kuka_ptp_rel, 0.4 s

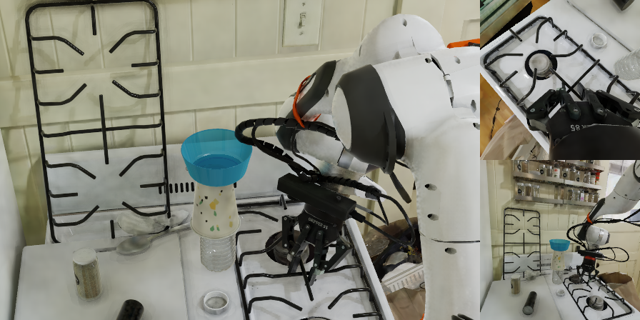R joints -1 30 -10 -114 30 117 25, 516 -5 42, -28 43 -86, 82 57 1, 34. Camera -376 403 1006, 77 -25 -59, -31 -95 0

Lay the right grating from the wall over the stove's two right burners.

PTP_REL {A1 0.52, A2 -0.18, A3 -0.51, A4 -0.20, A5 0.43, A6 0.08, A7 -0.17}
GRIP(61.6)
